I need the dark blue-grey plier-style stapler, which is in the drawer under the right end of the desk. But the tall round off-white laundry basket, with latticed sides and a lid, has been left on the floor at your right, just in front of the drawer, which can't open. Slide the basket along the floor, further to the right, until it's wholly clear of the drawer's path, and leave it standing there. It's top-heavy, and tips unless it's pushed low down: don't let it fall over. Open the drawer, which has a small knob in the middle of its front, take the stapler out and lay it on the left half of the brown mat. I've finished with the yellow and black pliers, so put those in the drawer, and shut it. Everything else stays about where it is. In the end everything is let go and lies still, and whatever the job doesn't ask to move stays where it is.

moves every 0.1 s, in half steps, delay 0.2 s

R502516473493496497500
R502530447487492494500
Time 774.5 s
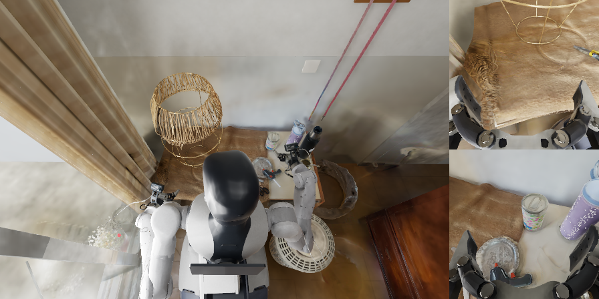C559 R583771414474527593596499527126e591791286 L412797366527529592596500471126e423754239

R506538434483492493500
R505526457489496496500
R505526457489494496500
R503534443487492494500
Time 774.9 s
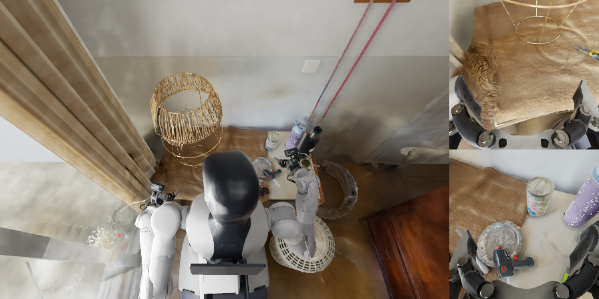C559 R583776406470535589595499532126e591789280 L412797366527529592596500471126e423754239

R508540434485492492500
R505526455489494496500
R505526455487494496500
R501532443485492494500
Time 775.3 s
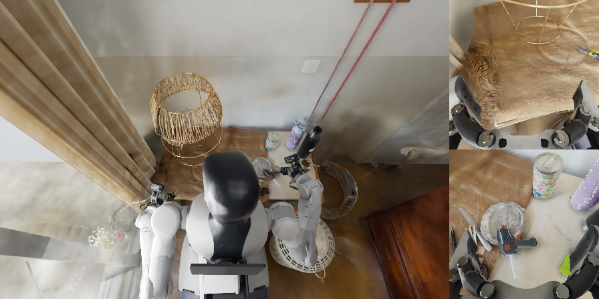C559 R584783395467544584593498537126e590786271 L412797366527529592596500471126e423754239

R504540435483492493500
R503526455489494496500
R501528455487494496500
R499534443485492494500
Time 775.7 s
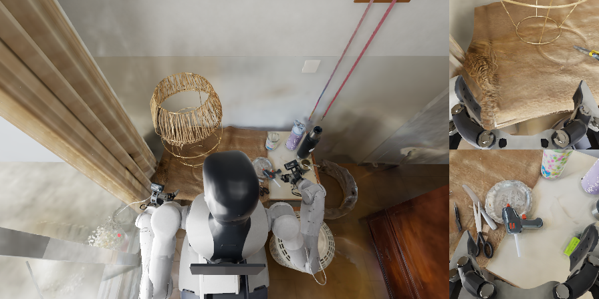C559 R585789385464553577590499543126e590782263 L412797366527529592596500471126e423754239

R499540433481492493500
R499528456487494496500
R497526456487494496500
R495534444483492497500
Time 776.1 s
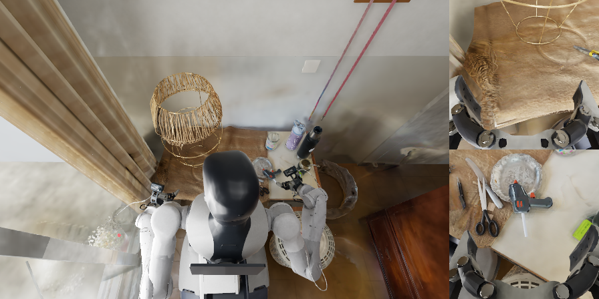C559 R584795374463562569588500547126e588778257 L412797366527529592596500471126e423754239

R495540434481490495500
R497528456488494498500
R495528456486494498500e510462474
R491536445481490497500e515452469
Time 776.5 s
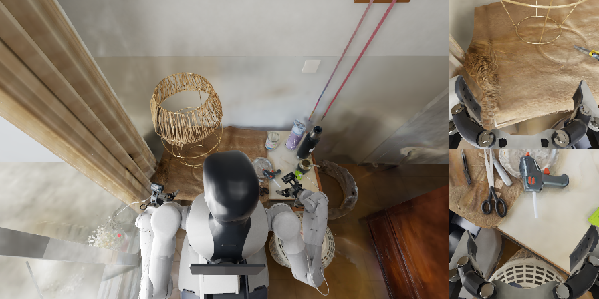C559 R584801365461569561585503552126e587774252 L412797366527529592596500471126e423754239

R489542433479488495500
R493528455486492498500
R491528457486492498500
R487536447481490497500e514460484
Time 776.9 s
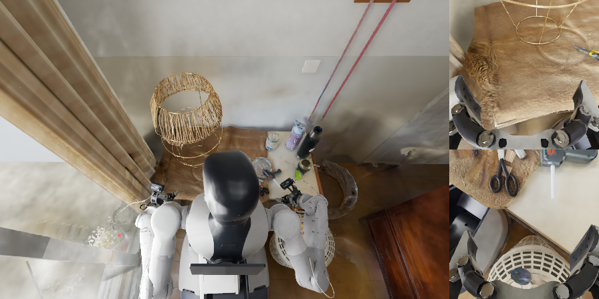C559 R582808354459577549582508557126e589766246 L412797366527529592596500471126e423754239

R486542435477490498500e515454481
R488528453484492499500
R487530456485490496500
R484538450481488495500
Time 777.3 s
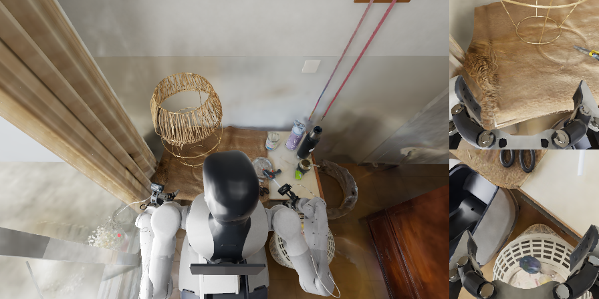C559 R580815344458583537579514560126e590760243 L412797366527529592596500471126e423754239

R480546440479486497500
R485530460486490498500
R485534460487490496500
R484544452485486492500
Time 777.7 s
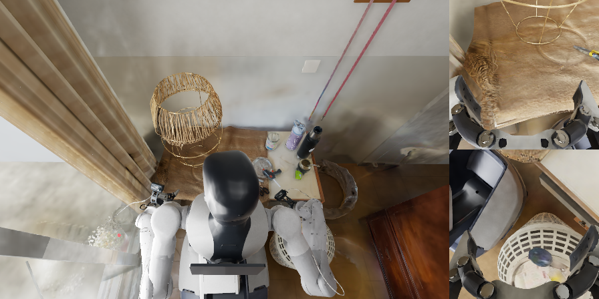C559 R578821336458587525575518564126e591757242 L412797366527529592596500471126e423754239

R477550445481484493500e514484502
R484530466489490496500e519482503
R483532468491488493500
R483548458488482488500
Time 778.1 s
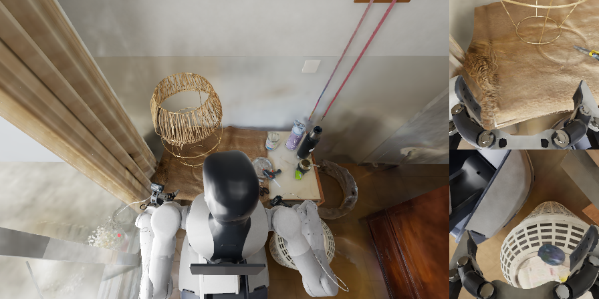C559 R575830327461591512570521568126e592755242 L412797366527529592596500471126e423754239

R476546461488480490500
R475550468490478487500
R477558469491474481500e530508525
R476540478494482489500e534498523
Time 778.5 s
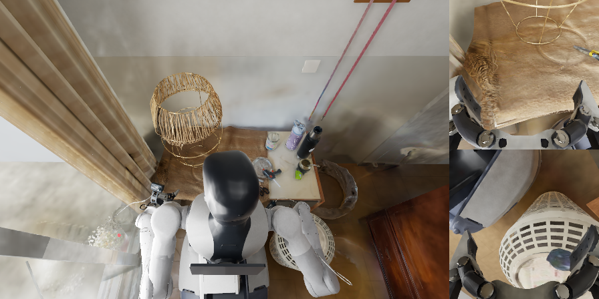C559 R572839319470595500563520575126e594755243 L412797366527529592596500471126e423754239

R476542479496480488500
R480556477497474480500
R470562476496468478500
R470562476495468481500e521538545
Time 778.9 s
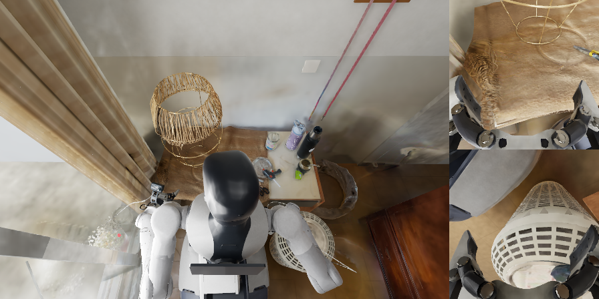C559 R570849315483598493553515583126e598758248 L412797366527529592596500471126e423754239

R474566478495470481500e516544546
R482570477496470476500
R483546484498482486500
R486546486498484490500
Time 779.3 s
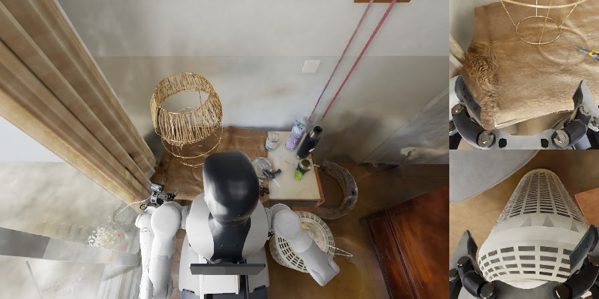C559 R566862311503599489536510593126e600765255 L412797366527529592596500471126e423754239

R500560486499480482500
R495556481497484484500
R497556484498486486500
R506566487499484484500
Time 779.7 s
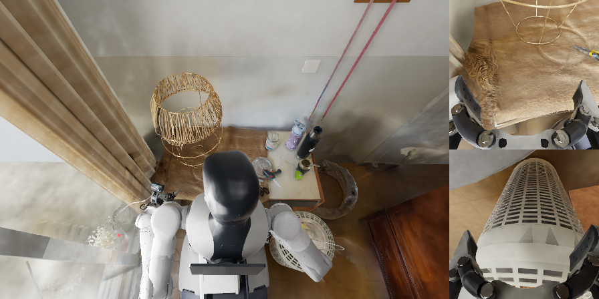C559 R565872308516598489524507597126e597773259 L412797366527529592596500471126e423754239

R507572483499482482500
R511570482499484482500
R516570483499486482500
R518568487501488484500
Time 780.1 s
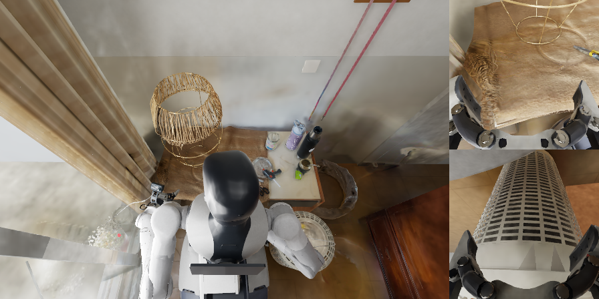C559 R567885305529595492514504599126e592779262 L412797366527529592596500471126e423754239

R511548490500492490500
R511540490499494492500
R512536496501494492500e475518506
R511534494501494492500e477516506
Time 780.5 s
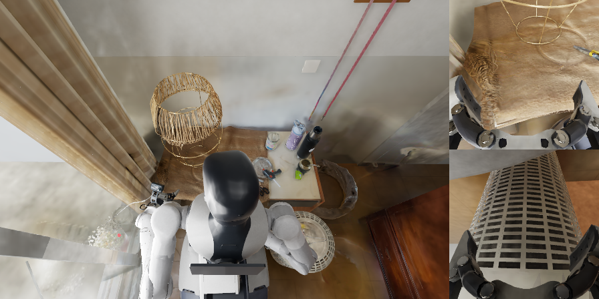C559 R570896302539592495507503600126e587785265 L412797366527529592596500471126e423754239

R509528492501498494500
R510522496501498494500
R506518499
R502516500500498498500
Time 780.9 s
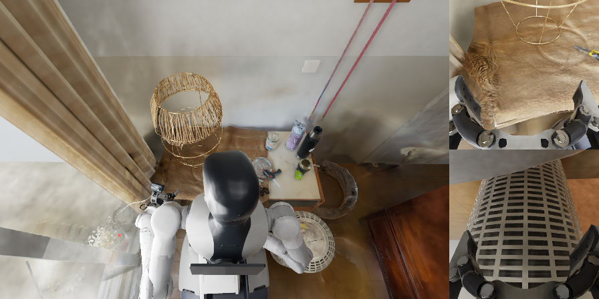C559 R573903301544590497504502600126e584787266 L412797366527529592596500471126e423754239

R504514499502496498500
R502514500502496498500
R504514497
R500510500500500498500
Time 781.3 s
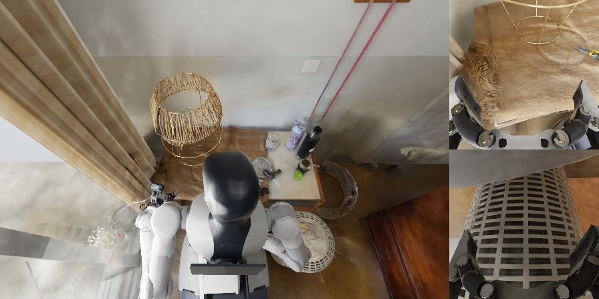C559 R574906301546589498502501600126e582789268 L412797366527529592596500471126e423754239

R500504500
R496502503
hold
hold
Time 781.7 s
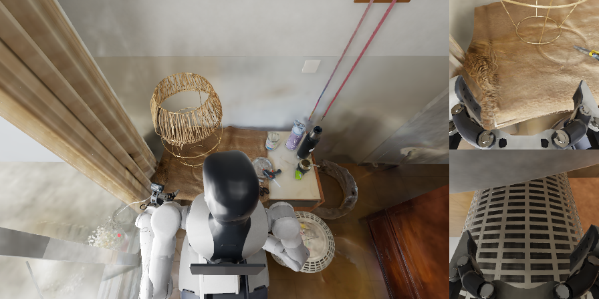C559 R574907300547588498501502600126e582790269 L412797366527529592596500471126e423754239

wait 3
R520506501
R541512502
R565514502
R571514501
R577510500
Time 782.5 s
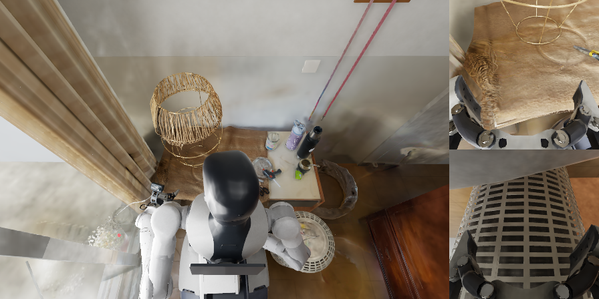C559 R579909301547588498501501600126e583789270 L412797366527529592596500471126e423754239

R592506495
R578502492499500494500
R576500494499500494500
R576502494
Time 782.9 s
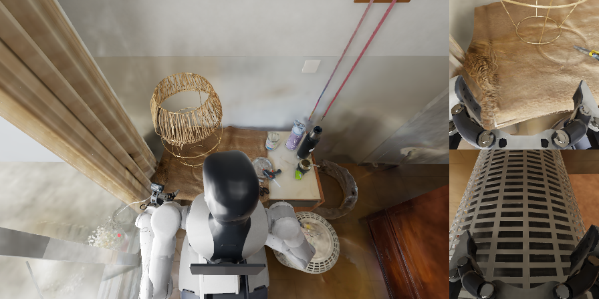C559 R590911301546589499501501600127e589787271 L412797366527529592596500471126e423754239

R578498494
R590494492499500492500
R588496492499500492500
R584496491499500494500
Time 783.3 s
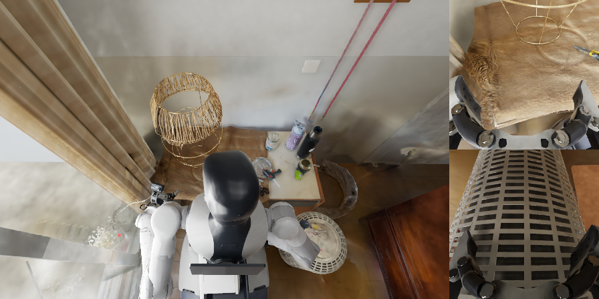C559 R600912301546589498502501600127e593785272 L412797366527529592596500471126e423754239

R590494492499500494500
R594494493499500494500
R590494494499500492500
R590494494499500492500
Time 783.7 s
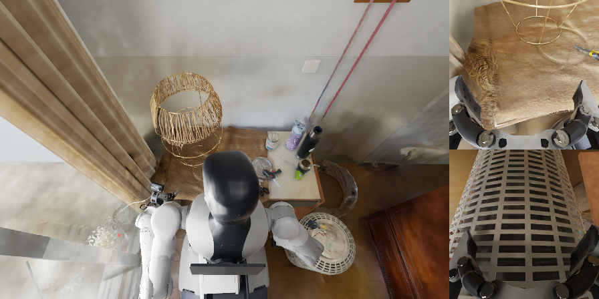C559 R615912300546589499501501600127e598783274 L412797366527529592596500471126e423754239

R588494496
R586492496
R592490495499500492500
R595492497499500492500
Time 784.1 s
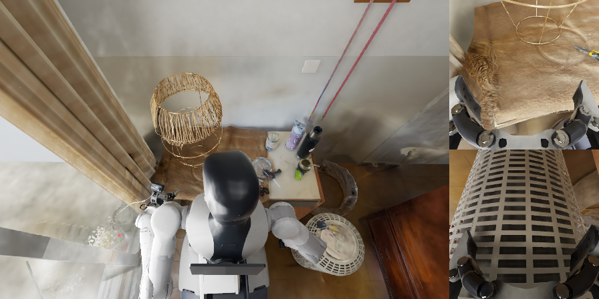C559 R628913298547588498502501600127e601781276 L412797366527529592596500471126e423754239

R589492498499500494500
R590490496499498494500
R588492496501498494500
R585490496499500492500
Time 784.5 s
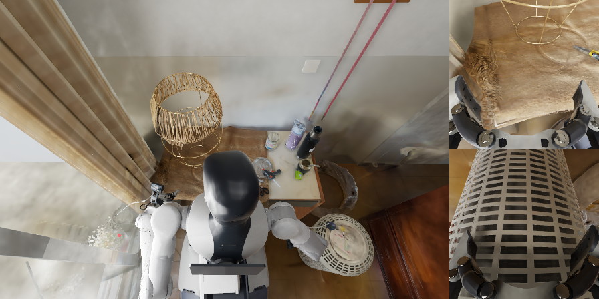C559 R642913298548588498501501600127e602781280 L412797366527529592596500471126e423754239

R560490496499502492500
R546492499
R540496496
R546494495
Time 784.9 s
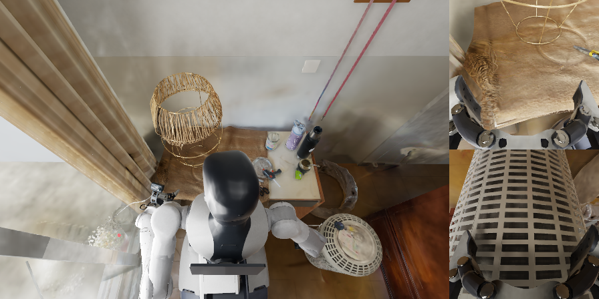C559 R654912297550586498501501600127e602782283 L412797366527529592596500471126e423754239

R544492495
R536492496
R530492497
R528494498
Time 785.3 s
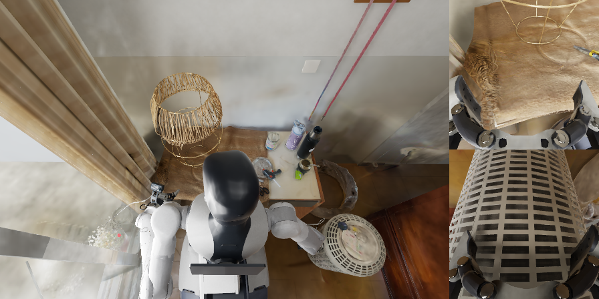C559 R660912297550586498501501600127e601784286 L412797366527529592596500471126e423754239

R528494498
R528492498
R526492496
R522492496
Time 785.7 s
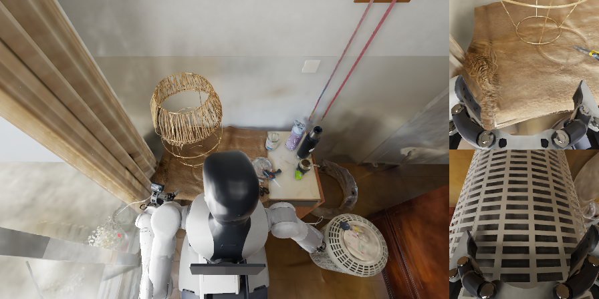C559 R663912297550586498501501600127e600785288 L412797366527529592596500471126e423754239

R516492497
R514494498
R512494498
R512492498
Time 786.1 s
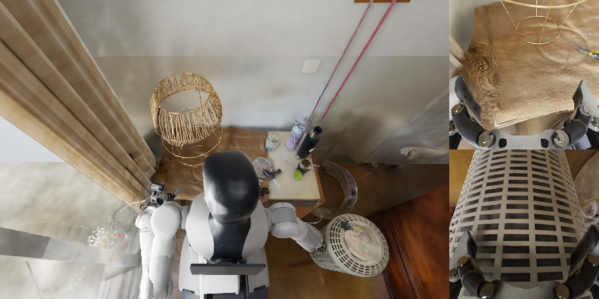C559 R664912297550586498502501600127e600786289 L412797366527529592596500471126e423754239

R512492498
R510494498
R510494498
R508496499
